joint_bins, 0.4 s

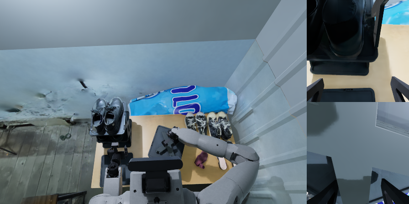R joints -45 -51 77 115 40 -32 85, 424 -161 197, 8 -12 -99, 84 54 0, 58. L joints -39 4 4 -138 7 47 -1, 360 251 256, 79 1 -62, 2 -100 1, 89. Camera 69 4 1436, 48 -1 -87, -4 -100 -1

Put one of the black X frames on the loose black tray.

125 127 132 128 126 125 125 128 128 128 128 128 128 128 128 253
